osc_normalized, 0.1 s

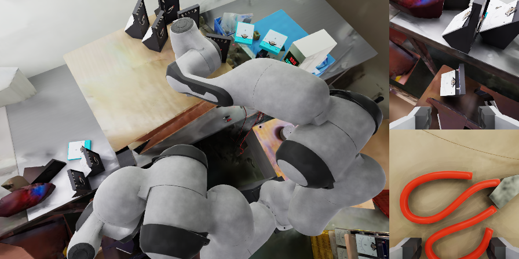R 582 5 301, -5 -9 -99, 88 -47 0, 63. L 273 611 126, 37 20 -91, 47 -88 0, 46. Camera 157 209 1014, 30 -15 -94, -45 -89 0

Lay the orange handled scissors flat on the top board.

[0.000, 0.000, 0.000, 0.000, 0.000, 0.000, -1.00, 0.000, 0.000, 0.000, 0.000, 0.000, 0.000, -0.21]
